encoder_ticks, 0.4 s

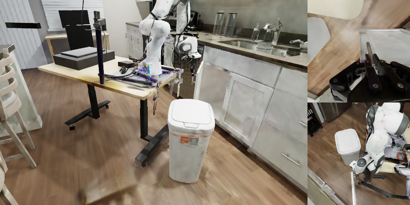R joints 82 35 -11 -145 30 184 35, 210 376 -246, 13 2 -99, -17 99 -1, 14. Camera 689 -1147 314, -45 75 -49, 86 52 0
2982,2447,1926,398,2387,4137,2447,14

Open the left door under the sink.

3019,2431,1941,375,2426,4127,2505,0
